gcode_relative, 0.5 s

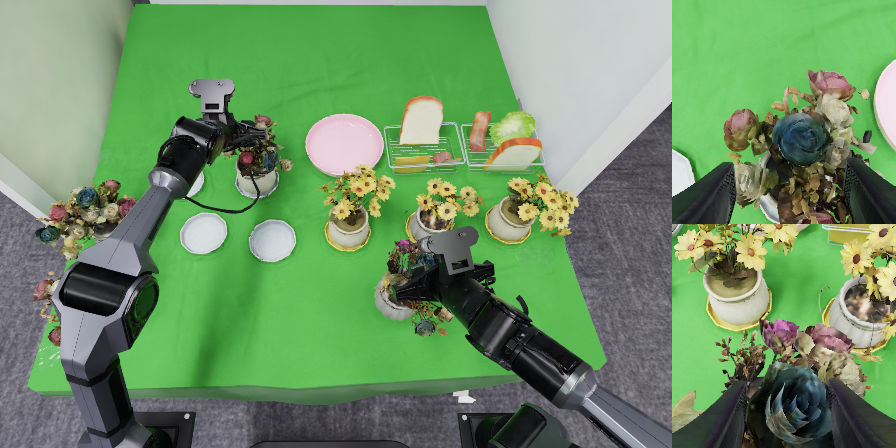R 272 -179 218, 69 18 -70, 24 -97 -2, 41. L 574 179 219, 70 -1 -71, -2 -100 0, 57. Camera 12 -13 855, 47 -2 -88, -3 -100 1

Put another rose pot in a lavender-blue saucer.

T1 G91 G1 X12.0 Y67.3 Z5.3 A0.0 B-0.1 C1.7 S0.0
T2 G91 G1 X-22.3 Y40.3 Z-1.0 A-0.3 B1.2 C4.4 S56.9
